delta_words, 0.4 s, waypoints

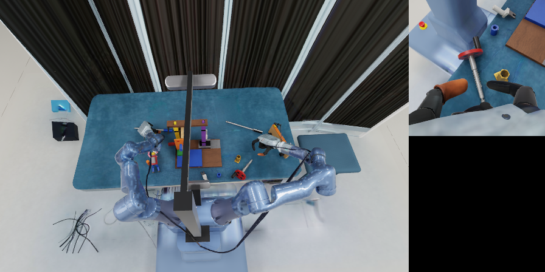R 279 1086 485, -53 75 -41, -59 3 81, 25, tips 3 102 110, -8 124 134, -13 79 74, -29 85 66, -47 88 59. L -325 1211 707, 58 71 40, -71 20 67, 78, tips 1 85 130, 13 154 135, 23 76 91, 36 82 75, 55 87 71. Camera 1265, -1 88 48, 100 1 0

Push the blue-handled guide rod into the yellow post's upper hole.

R right 0 open 5t500500500i500499500r500500500l500500500 L right 34 down 1 away 10 tipnear 2 cw 21 tipleft 17 close 39t498513489i502480500
